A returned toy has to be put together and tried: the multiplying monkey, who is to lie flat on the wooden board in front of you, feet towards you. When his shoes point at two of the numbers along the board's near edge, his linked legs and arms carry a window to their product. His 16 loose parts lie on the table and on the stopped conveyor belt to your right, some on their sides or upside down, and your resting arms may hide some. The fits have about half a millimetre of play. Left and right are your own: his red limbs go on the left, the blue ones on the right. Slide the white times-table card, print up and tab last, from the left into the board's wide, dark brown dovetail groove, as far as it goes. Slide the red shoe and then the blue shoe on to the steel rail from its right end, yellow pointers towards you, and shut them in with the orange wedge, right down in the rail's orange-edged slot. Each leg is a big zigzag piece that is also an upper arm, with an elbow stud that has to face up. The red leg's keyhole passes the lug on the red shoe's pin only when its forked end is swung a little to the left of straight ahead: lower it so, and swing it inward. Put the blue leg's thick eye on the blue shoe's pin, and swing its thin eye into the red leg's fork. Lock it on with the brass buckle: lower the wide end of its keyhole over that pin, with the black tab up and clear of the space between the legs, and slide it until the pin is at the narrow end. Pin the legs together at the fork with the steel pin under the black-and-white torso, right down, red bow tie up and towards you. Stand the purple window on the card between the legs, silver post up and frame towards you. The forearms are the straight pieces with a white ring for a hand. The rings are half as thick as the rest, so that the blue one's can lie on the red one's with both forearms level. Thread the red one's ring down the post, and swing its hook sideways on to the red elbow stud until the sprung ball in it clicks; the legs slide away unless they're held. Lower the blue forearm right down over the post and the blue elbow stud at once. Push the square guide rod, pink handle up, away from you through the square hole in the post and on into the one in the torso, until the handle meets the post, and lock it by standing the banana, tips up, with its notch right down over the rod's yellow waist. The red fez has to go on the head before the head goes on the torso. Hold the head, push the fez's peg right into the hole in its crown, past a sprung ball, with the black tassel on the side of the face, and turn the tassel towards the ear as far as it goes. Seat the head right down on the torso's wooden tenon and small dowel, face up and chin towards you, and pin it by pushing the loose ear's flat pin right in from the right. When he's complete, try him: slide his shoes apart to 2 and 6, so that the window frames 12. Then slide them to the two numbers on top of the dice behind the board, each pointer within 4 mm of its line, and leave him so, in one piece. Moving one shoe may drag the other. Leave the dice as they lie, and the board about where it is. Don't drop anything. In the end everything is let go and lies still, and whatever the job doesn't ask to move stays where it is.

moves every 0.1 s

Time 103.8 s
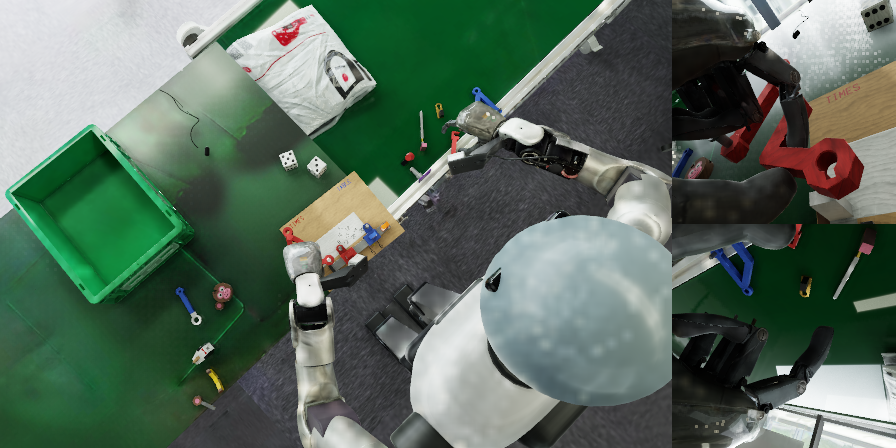C580 R575777352476597502434482573055e663739311 L487785276498600499523499403012e490750188

L511504517500505500492
L512509518500506500492
L514509518501506499492
L510507515501504500492
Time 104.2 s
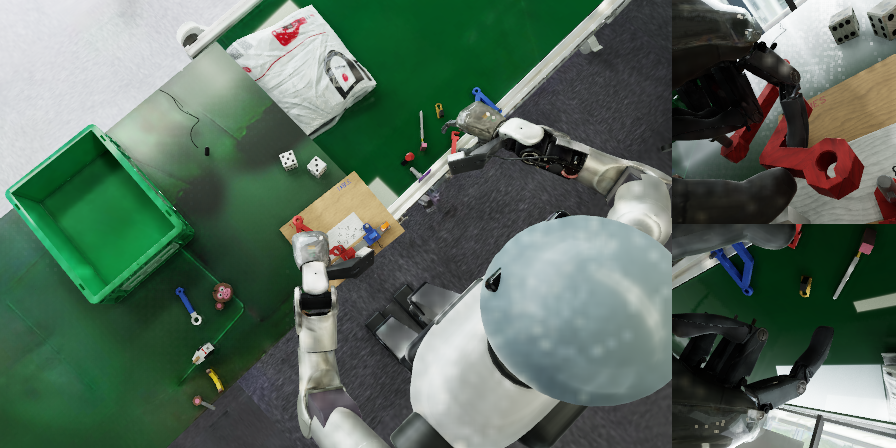C580 R575777352476597502434482573055e663739311 L492789283498600499516499401012e490750194

L509506512500503500492e495496512
L506503508e494496508
L500504504500502501492
L500507501
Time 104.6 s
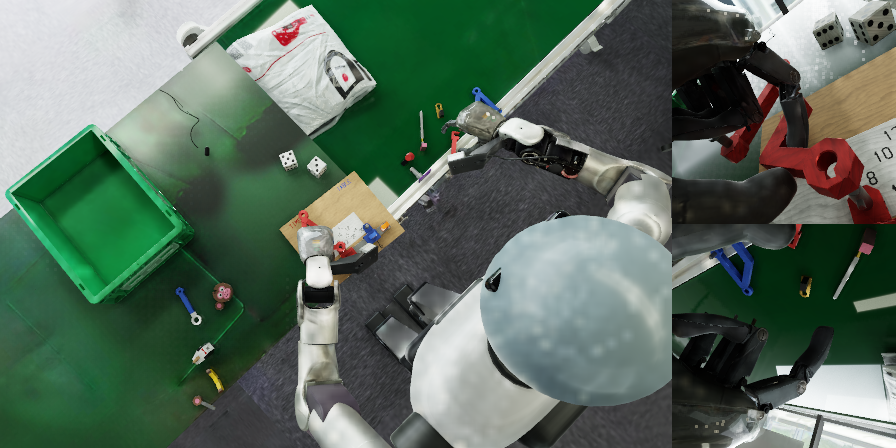C580 R575777352476597502434482573055e663739311 L494791285499600499513500401012e489748196

L500507500
L500506501
L500506501
L501506501
